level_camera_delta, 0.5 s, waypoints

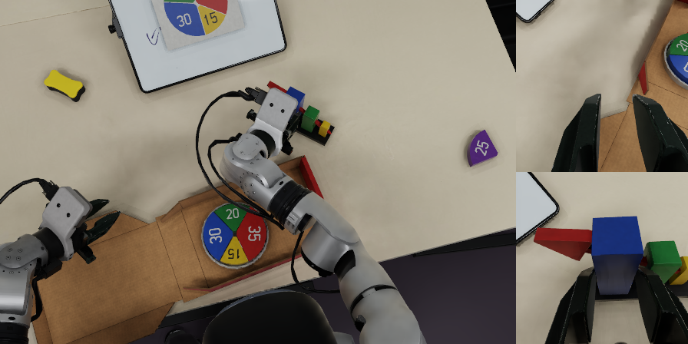R 52 868 390, 44 49 75, 86 1 -51, 30. L -232 809 198, 56 57 60, 74 -2 -67, 23. Camera 929, 0 95 31, 100 0 0

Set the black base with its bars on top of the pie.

R499500499500498498515 L500500500500500500501
